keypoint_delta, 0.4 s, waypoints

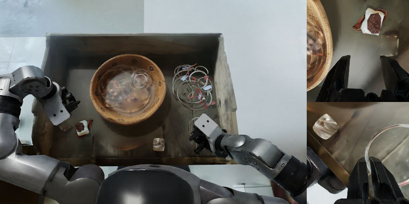R 136 570 68, -42 87 25, 70 14 70, 5. L -272 536 159, 7 99 -12, -86 0 -52, 38. Camera 665, 0 95 32, 100 0 0

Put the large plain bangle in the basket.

R500491493500499501491498494 L500500500496500498504500502
